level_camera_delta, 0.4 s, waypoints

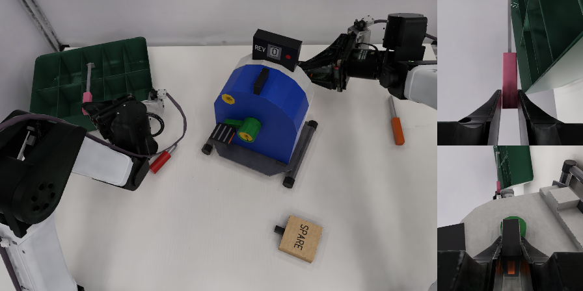R 149 529 484, -87 26 42, 23 97 -11, 16. L -322 587 447, -61 13 79, 5 99 -12, 16. Camera 703, -5 86 50, 100 5 0

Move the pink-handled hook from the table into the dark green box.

R500500500500500500488 L500510495497501501484
